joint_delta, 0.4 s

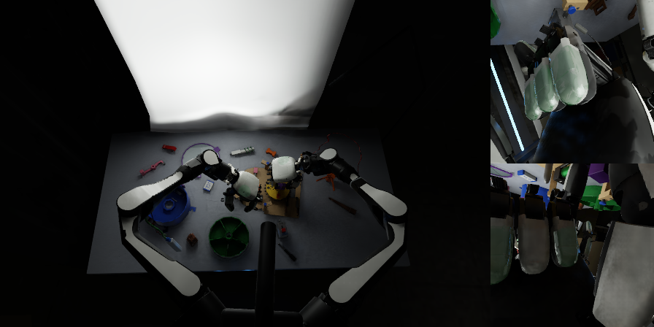R joints -24 -76 90 -97 58 7, 413 -77 65, -60 9 -80, -11 -99 -4, 28, tips 44 96 65, 48 46 73, 19 76 -1, 32 72 -13, 47 73 -29. L joints 18 -69 75 116 -64 -40, 297 82 109, -65 12 -75, -3 -99 -13, 36, tips 14 -102 67, 19 -43 74, 9 -76 -4, 27 -74 -14, 44 -77 -30. Camera -31 42 1209, 42 2 -91, 5 -100 0

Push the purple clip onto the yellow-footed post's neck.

R506502498489500509516t500503501i500498501 L500500500500500500505i500500500l500500500
